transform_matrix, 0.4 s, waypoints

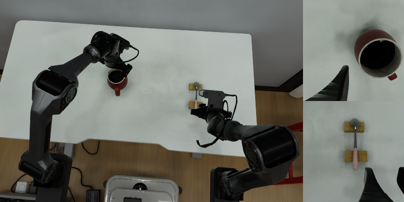R 275 -241 164, 56 -1 -83, -2 -100 0, 35. L 418 133 150, 6 -2 -100, -47 -88 -1, 99. Camera -26 -32 1151, 30 1 -95, 7 -100 1
right matrix: 0.832 -0.016 0.555 0.275 -0.014 -1.000 -0.007 -0.241 0.555 -0.002 -0.832 0.164; gripper: 0.035
left matrix: 0.879 -0.472 0.064 0.418 -0.472 -0.881 -0.023 0.133 0.068 -0.010 -0.998 0.150; gripper: 0.099

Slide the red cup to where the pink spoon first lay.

right matrix: 0.831 -0.015 0.556 0.275 -0.013 -1.000 -0.008 -0.241 0.556 0.000 -0.831 0.164; gripper: 0.036
left matrix: 0.883 -0.468 0.004 0.381 -0.468 -0.883 -0.002 0.160 0.005 -0.001 -1.000 0.187; gripper: 0.100
